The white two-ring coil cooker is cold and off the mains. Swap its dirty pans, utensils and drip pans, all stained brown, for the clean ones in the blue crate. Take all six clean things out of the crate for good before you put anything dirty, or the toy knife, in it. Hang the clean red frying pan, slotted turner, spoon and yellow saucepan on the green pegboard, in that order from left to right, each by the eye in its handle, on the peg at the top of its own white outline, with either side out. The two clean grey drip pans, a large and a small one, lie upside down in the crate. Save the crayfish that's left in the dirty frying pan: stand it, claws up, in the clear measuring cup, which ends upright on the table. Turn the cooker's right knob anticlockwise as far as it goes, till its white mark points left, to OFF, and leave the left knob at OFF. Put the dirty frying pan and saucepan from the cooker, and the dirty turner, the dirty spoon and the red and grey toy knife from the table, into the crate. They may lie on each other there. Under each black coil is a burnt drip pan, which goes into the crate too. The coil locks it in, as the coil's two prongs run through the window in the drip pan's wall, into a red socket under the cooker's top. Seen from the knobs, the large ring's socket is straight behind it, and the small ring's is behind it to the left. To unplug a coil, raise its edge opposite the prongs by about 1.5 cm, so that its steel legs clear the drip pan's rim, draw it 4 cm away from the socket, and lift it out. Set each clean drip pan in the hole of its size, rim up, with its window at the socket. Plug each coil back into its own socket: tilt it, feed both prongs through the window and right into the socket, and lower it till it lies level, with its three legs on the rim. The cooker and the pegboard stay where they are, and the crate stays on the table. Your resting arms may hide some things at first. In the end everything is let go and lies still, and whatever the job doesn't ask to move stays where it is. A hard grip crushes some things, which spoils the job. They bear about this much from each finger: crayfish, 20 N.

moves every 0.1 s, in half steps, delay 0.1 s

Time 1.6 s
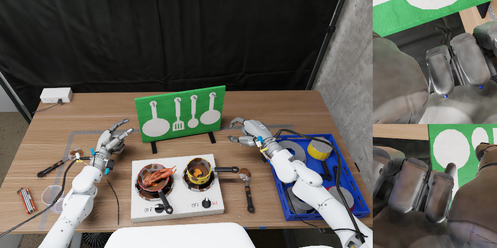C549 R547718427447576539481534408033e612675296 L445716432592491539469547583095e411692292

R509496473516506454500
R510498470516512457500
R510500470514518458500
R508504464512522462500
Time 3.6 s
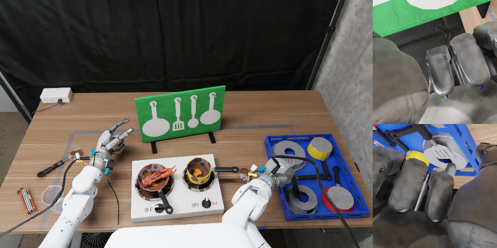C549 R582726383512595527407520469033e574703270 L445716432592491539469547583095e411692292

R564530399492526536500e458498406
R551524416493520526500
R541514441495516515500
R520508471498508508500e479498473
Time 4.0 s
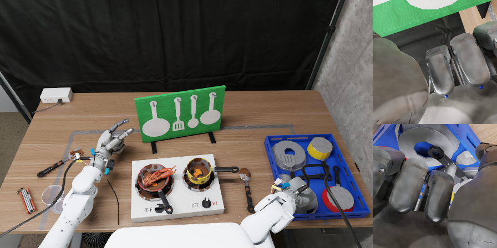C549 R591731368496597522402501482033e569703258 L445716432592491539469547583095e411692292

R508502490e479500485
R504500495
hold
hold
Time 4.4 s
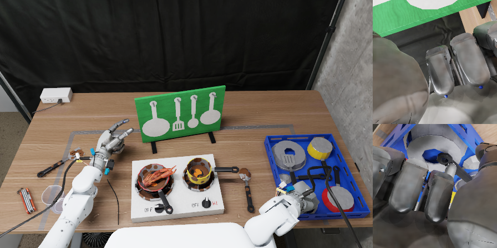C549 R592731367495597522401499483033e567703256 L445716432592491539469547583095e411692292

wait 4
R507502507
R517504515
R539508532e487506517
R554510544e483508525
R558514544
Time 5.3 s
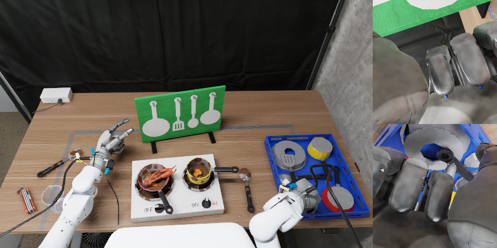C549 R598733372494597522402498482033e567703259 L445716432592491539469547583095e411692292

R556518545
R538524535501500497500
R523530526e482504513
R510528515e474504507
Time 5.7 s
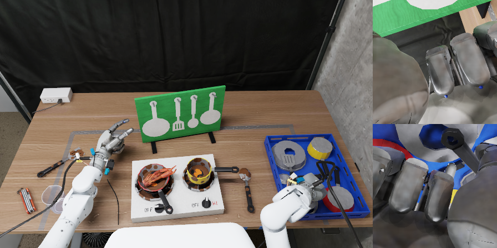C549 R605738379496597523402500482033e567704263 L445716432592491539469547583095e411692292

R501524506
R502512503
R499504503
hold
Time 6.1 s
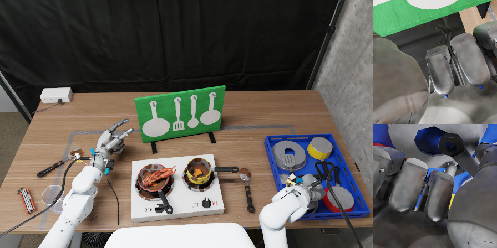C549 R606741380495597522402499482033e565705264 L445716432592491539469547583095e411692292

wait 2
R500504500
R500508500
R500510500
R499510498
R501506497500500500466
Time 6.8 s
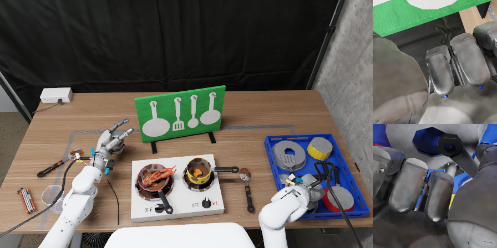C549 R606742381496597523402500482033e564705264 L445716432592491539469547583095e411692292

R500500500500500500466
R500500500500500500487
R500500500500500500487
R500500500500500500487
